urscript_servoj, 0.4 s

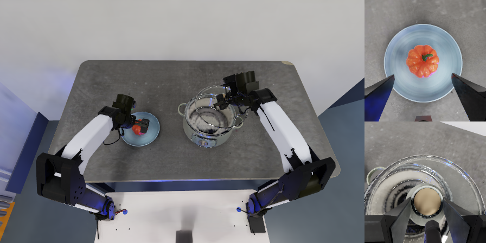R joints 15 88 85 -46 -5 -6, 405 -183 229, 57 24 -78, 38 -92 0, 46. L joints -16 89 66 -42 -1 0, 352 210 114, 38 -9 -92, -26 -97 -1, 88. Camera -82 18 876, 51 -3 -86, -2 -100 2
servoj([0.2614, 1.5434, 1.4774, -0.7948, -0.0852, -0.1070]) # right
rq_move(123) # right
servoj([-0.2711, 1.5553, 1.1451, -0.7256, -0.0169, -0.0010]) # left
rq_move(2) # left

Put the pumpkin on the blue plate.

servoj([0.3793, 1.5419, 1.4260, -0.7355, 0.0043, -0.0138]) # right
rq_move(255) # right
rq_move(0) # left
